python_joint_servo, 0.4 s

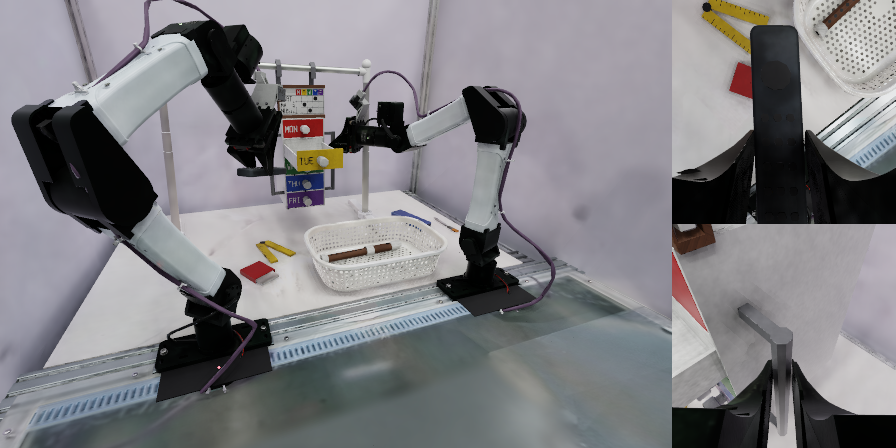R joints 19 91 62 29 -26 0, 446 -78 286, 71 70 1, 70 -71 0, 12. L joints -41 58 86 -76 -1 0, 160 174 302, 51 -42 -75, -64 -77 0, 35. Camera -499 243 456, 86 -30 -40, -33 -94 0
right.servo_j([0.325, 1.584, 1.089, 0.508, -0.455, 0.006])
right.gripper.move(0.012)
left.servo_j([-0.708, 1.016, 1.498, -1.326, -0.014, -0.004])
left.gripper.move(0.035)

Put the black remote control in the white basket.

right.gripper.move(0.000)
left.servo_j([-0.794, 0.931, 1.272, -1.044, 0.175, 0.138])
left.gripper.move(0.000)
